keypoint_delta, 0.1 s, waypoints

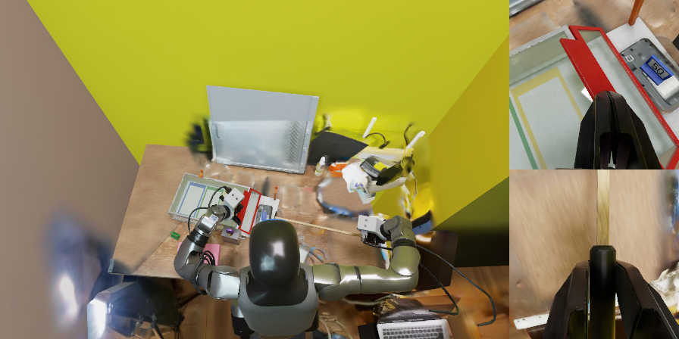R 372 1059 329, -29 95 8, 30 1 96, 18. L -76 1067 455, 50 71 49, 71 -1 -71, 0. Camera 1156, -2 87 50, 100 2 0

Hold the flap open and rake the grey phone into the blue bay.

R499499502504500519493499485 L496507500496505497496505497
